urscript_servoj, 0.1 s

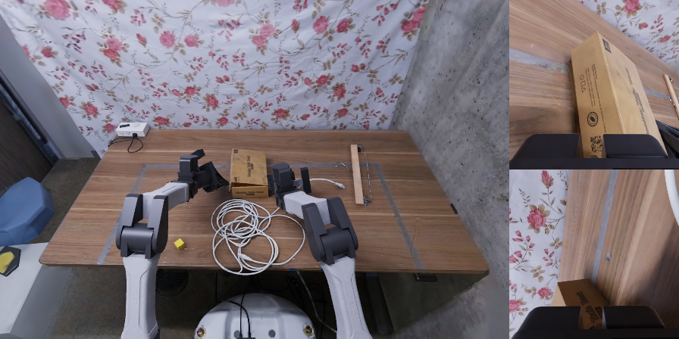R joints 18 139 96 15 15 87, 628 -51 55, 90 1 -44, -43 -20 -88, 0. L joints -4 133 94 7 29 -30, 581 115 58, 71 -52 -47, -13 -76 64, 0. Camera -100 -29 837, 70 3 -71, 3 -100 -2
servoj([0.3095, 2.4199, 1.6771, 0.2630, 0.2702, 1.5111]) # right
rq_move(255) # right
servoj([-0.0632, 2.3220, 1.6408, 0.1209, 0.5009, -0.5204]) # left
rq_move(255) # left

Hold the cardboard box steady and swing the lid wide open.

servoj([0.3122, 2.4182, 1.6760, 0.2619, 0.2460, 1.5040]) # right
rq_move(250) # right
servoj([-0.0575, 2.2803, 1.6308, 0.1107, 0.5193, -0.5433]) # left
